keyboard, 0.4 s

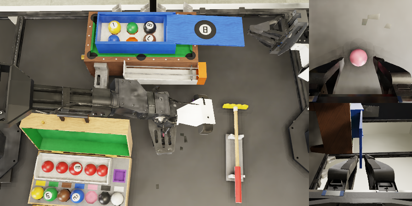R 246 629 407, -100 -6 2, 6 -100 -1, 11. L 13 754 181, 4 100 0, 9 0 -100, 49. Camera 782, -1 95 33, 100 1 0

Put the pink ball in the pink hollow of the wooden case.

L> f1
